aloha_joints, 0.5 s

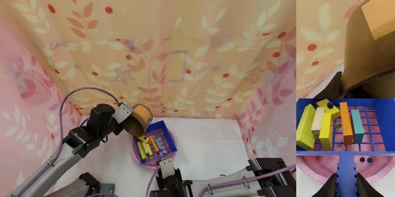R joints 97 88 45 -30 54 67, 100 -17 124, 78 27 -57, 34 -94 3, 20. L joints -32 55 53 -33 -9 22, 277 167 276, 76 -29 -58, -58 -72 -39, 5. Camera -83 23 859, 62 4 -79, 2 -100 -3
[-0.564, 0.957, 0.920, -0.585, -0.161, 0.389, 0.06, 1.692, 1.529, 0.781, -0.532, 0.938, 1.176, 0.22]

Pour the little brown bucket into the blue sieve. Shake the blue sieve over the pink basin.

[-0.347, 1.255, 1.399, -1.409, -0.178, 0.327, 0.00, 1.628, 1.502, 1.036, -0.878, 0.731, 1.141, 0.00]
